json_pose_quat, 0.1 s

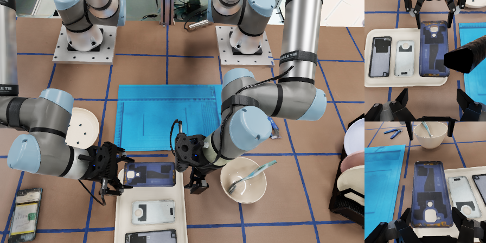R 646 -114 90, -5 64 -76, 100 -1 -7, 76. L 654 51 132, 0 -33 -94, -100 -1 0, 88. Camera 853 -12 814, -48 7 -88, 4 100 7
{"right": {"position": [0.646, -0.114, 0.090], "rotation": [0.264, -0.674, -0.653, -0.221], "gripper": 0.076}, "left": {"position": [0.654, 0.051, 0.132], "rotation": [0.119, 0.700, -0.694, 0.121], "gripper": 0.088}}

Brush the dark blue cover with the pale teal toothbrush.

{"right": {"position": [0.560, -0.100, 0.118], "rotation": [0.369, -0.733, -0.565, -0.083], "gripper": 0.036}, "left": {"position": [0.650, 0.149, 0.166], "rotation": [0.065, 0.729, -0.677, 0.076], "gripper": 0.048}}
